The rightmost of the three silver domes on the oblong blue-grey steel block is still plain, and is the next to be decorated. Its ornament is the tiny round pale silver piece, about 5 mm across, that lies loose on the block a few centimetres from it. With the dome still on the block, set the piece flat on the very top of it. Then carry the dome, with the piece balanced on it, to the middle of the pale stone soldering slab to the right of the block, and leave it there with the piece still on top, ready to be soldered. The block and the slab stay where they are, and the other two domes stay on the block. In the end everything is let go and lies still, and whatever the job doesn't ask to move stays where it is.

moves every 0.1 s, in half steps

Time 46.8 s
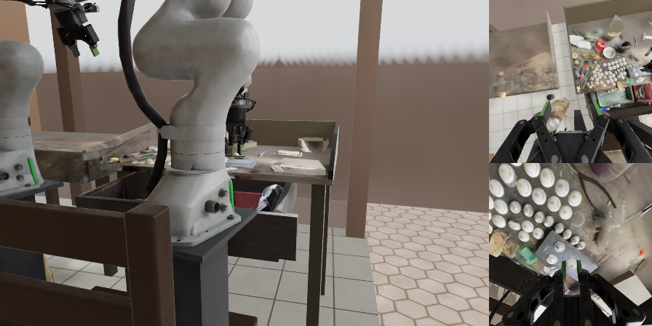C511 R494554551500600499588500547026e492412462 L361467563517587546592502461087e318425418

R499502506
R499502506
R499502506
R499502506
R499502504
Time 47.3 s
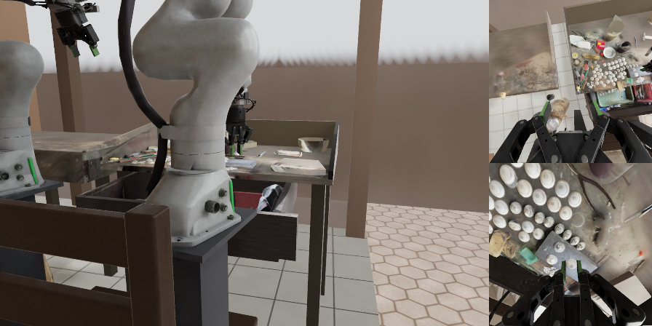C511 R494554551500600500588500547026e492412462 L361467563517587546592502461087e318425418

R499502504
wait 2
R508498499
R517492496
R538486489
R555480483
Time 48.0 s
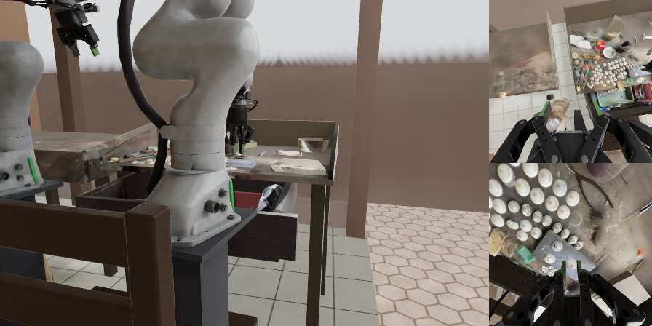C511 R496554551499600500588500547026e493412461 L361467563517587546592502461087e318425418

R574476476
R585474467
R569476467
R572480461
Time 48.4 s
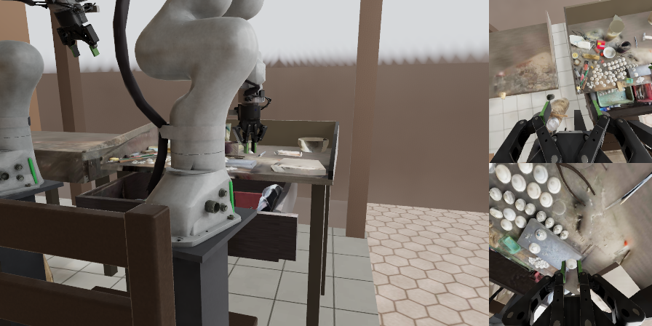C511 R508552549499600501588500547026e496411459 L361467563517587546592502461087e318425418

R574482459
R574484459
R582486457
R587488455
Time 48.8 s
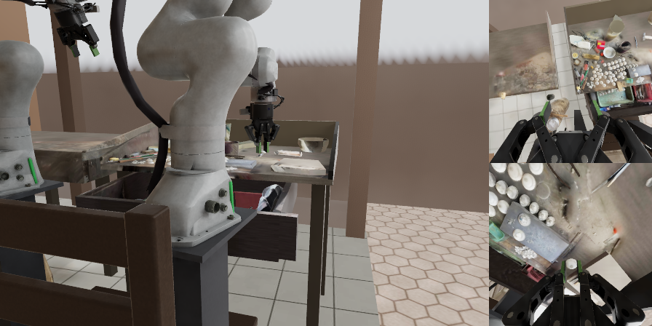C511 R520551545499600501588500547026e499411456 L361467563517587546592502461087e318425418

R582490459
R582492459
R582496459
R578496462
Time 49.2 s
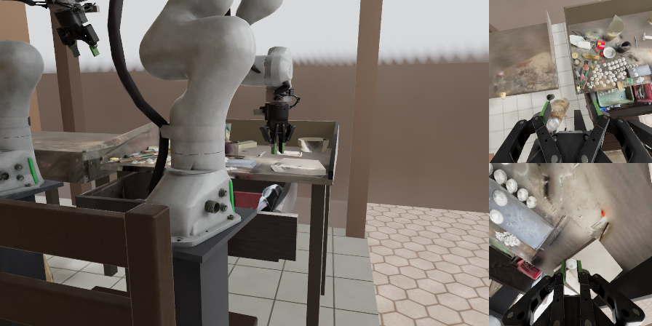C511 R533551540499600501588500547026e502411454 L361467563517587546592502461087e318425418

R575502466
R566504473
R557508479
R542508487
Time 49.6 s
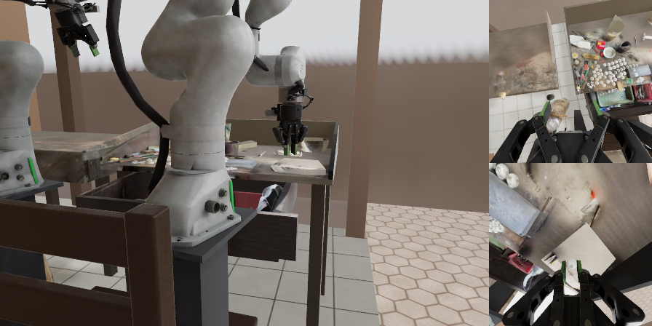C511 R543551535500600501588500547026e505411453 L361467563517587546592502461087e318425418

R533512494
R529516498
R528520500
R528522502
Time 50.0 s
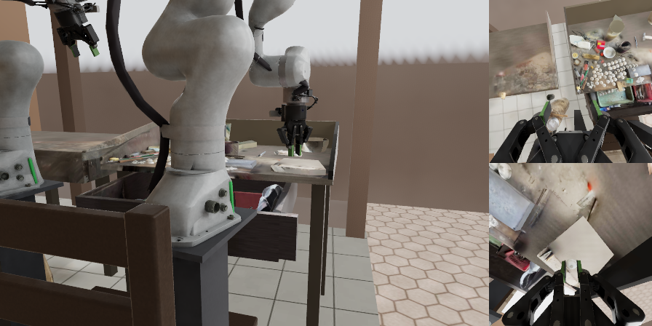C511 R546552533500600501588500547026e506411452 L361467563517587546592502461087e318425418

R528522504
R522520505
R519522507
R517524506
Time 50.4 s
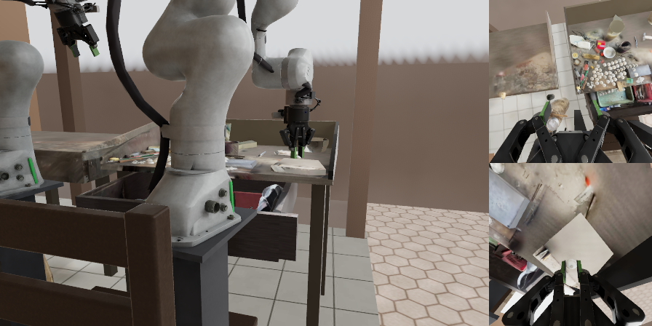C511 R548553533500600501588500547026e507412453 L361467563517587546592502461087e318425418

R517524506
R515520506
R515516508
R513512508
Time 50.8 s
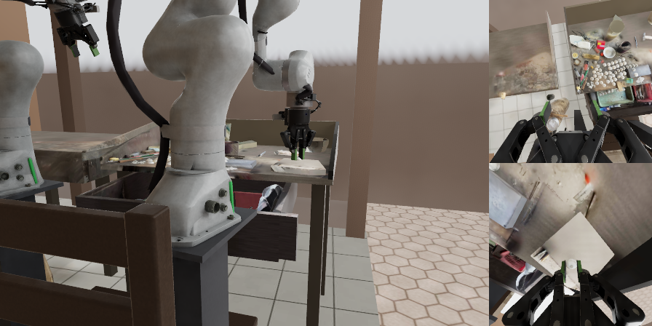C511 R548555532500600501588500547026e508412454 L361467563517587546592502461087e318425418

R513510508
R511510506
R511512506
R509510505
R507508505
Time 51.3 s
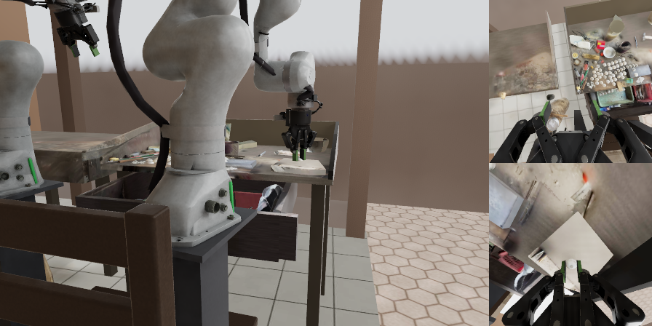C511 R550556533499600501588500547026e509413455 L361467563517587546592502461087e318425418

R503506504
hold
hold
hold
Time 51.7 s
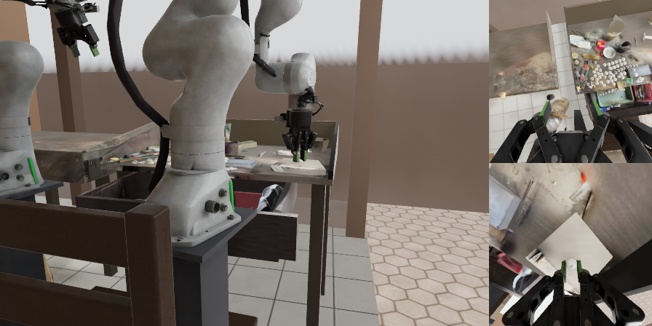C511 R550557534499600501588500547026e509414455 L361467563517587546592502461087e318425418

R498496498
R501496496
R501496496
R503496496
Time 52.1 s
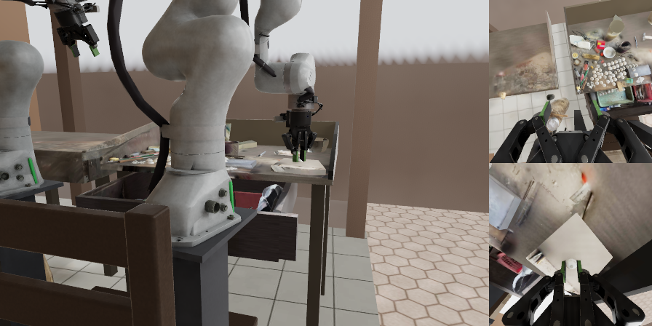C511 R550557534500600500588500547026e509414456 L361467563517587546592502461087e318425418

R501496496
R500496498
R498496498
R498496498
R498500498
R498504498
R498506498
R498510498
R498510498
R498512498
R498514498
R498514500
R496514499
R496514499
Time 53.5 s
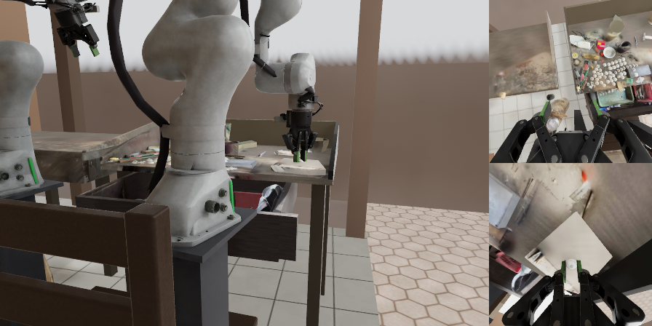C511 R550557533500600500588500548026e509414456 L361467563517587546592502461087e318425418

R496514499500502500515
R496514499500502500515
R498514500500502500515
R498510500500502500509
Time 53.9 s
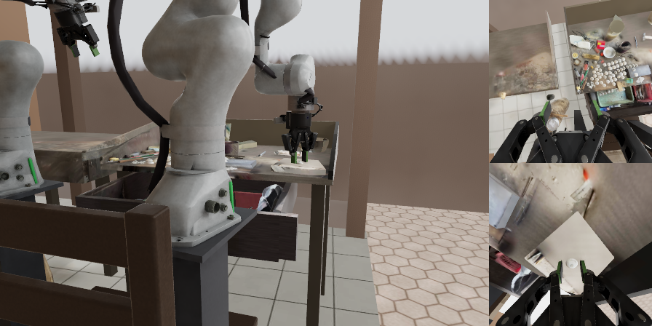C511 R550558533500600500588500548041e509415456 L361467563517587546592502461087e318425418

R500506500
hold
hold
hold
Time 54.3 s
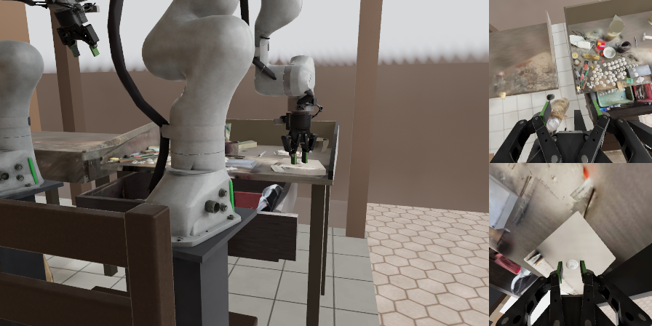C511 R550559533500600500588500547041e509415456 L361467563517587546592502461087e318425418

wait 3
R500484500
R500470500
R500442500
R498414500
R497398496
R491390493
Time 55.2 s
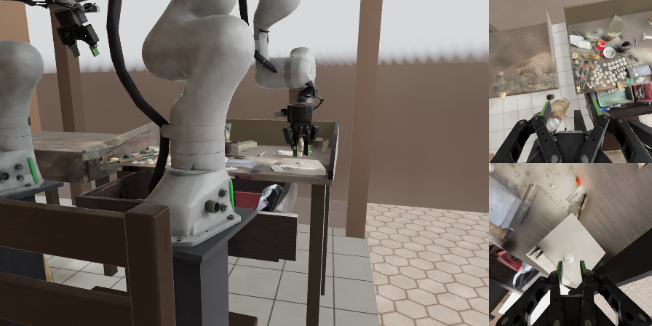C511 R552551534502600501588498547041e507412453 L361467563517587546592502461087e318425418

R487406490
R483422490
R481450489499500508500
R481470491499500508500
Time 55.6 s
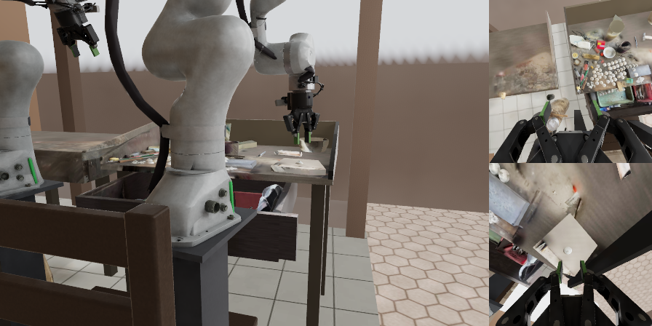C511 R552541534504600500588497547041e503408449 L361467563517587546592502461087e318425418

R481482491499498508500
R483486492499498508500
R483486492499498508500
R483486492499498508500
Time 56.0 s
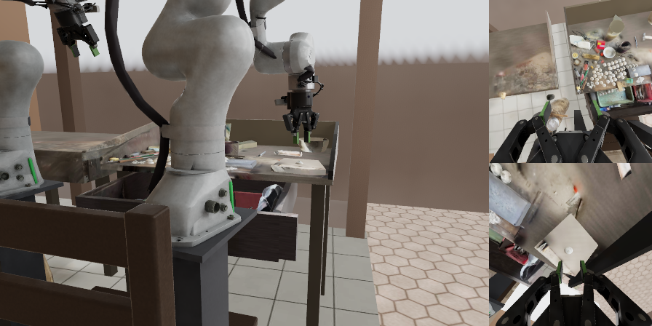C511 R551541534502600500589498546041e503408449 L361467563517587546592502461087e318425418

R487486492499498506500
R493486493
R497490494
R499496496
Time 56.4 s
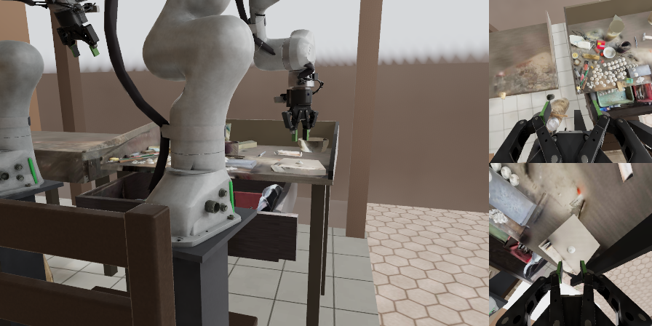C511 R550539534500600500588500547041e502407448 L361467563517587546592502461087e318425418

hold
R498504498
R498504500
hold
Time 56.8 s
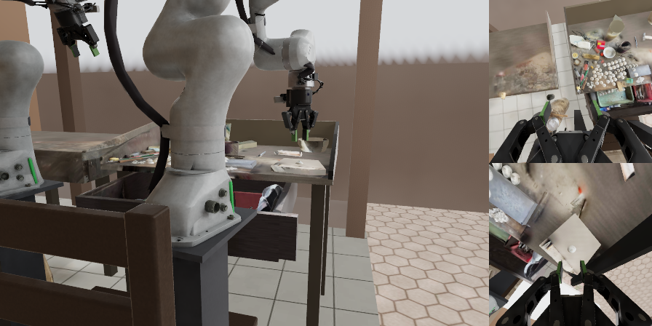C511 R550539533500600499588500547041e502407447 L361467563517587546592502461087e318425418

hold
hold
hold
hold
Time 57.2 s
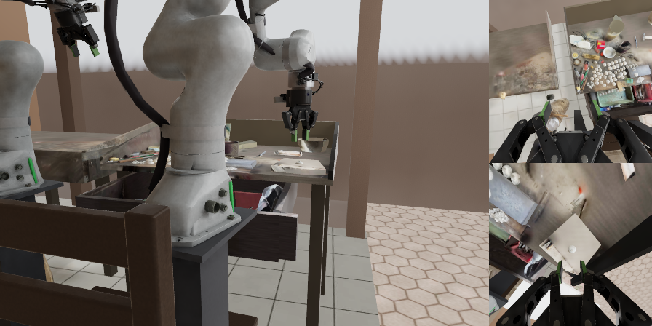C511 R550539533500600499588500547041e502407447 L361467563517587546592502461087e318425418

hold
hold
hold
hold
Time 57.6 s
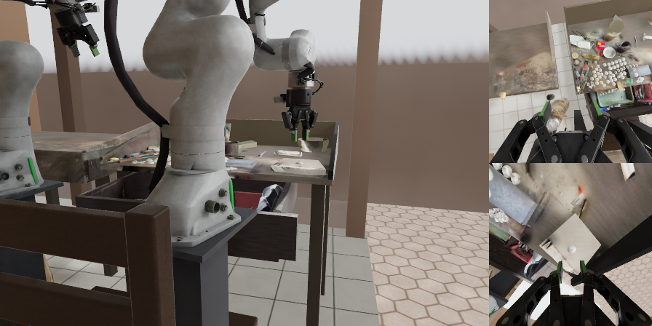C511 R550539533500600499588500547041e502407447 L361467563517587546592502461087e318425418

hold
hold
hold
hold
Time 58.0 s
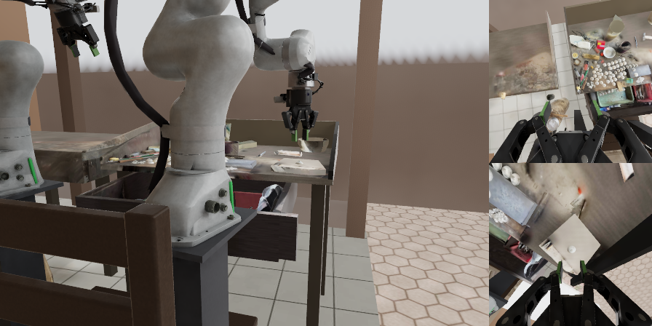C511 R550539533500600500588500547041e502407447 L361467563517587546592502461087e318425418

done
